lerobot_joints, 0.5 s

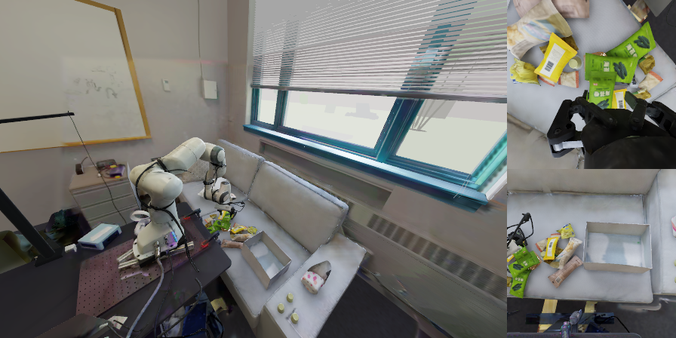R joints 21 68 -1 -111 -5 179 -11, 459 183 97, -2 -1 -100, -59 81 0, 82. Camera -73 -677 1075, 62 64 -45, 74 -67 6
{"j1.pos": 21.4, "j2.pos": 68.2, "j3.pos": -0.9, "j4.pos": -110.6, "j5.pos": -5.1, "j6.pos": 179.0, "j7.pos": -11.0, "grip.pos": 100}

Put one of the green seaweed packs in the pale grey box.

{"j1.pos": 21.3, "j2.pos": 73.4, "j3.pos": -0.9, "j4.pos": -105.3, "j5.pos": -5.0, "j6.pos": 179.4, "j7.pos": -11.1, "grip.pos": 100}
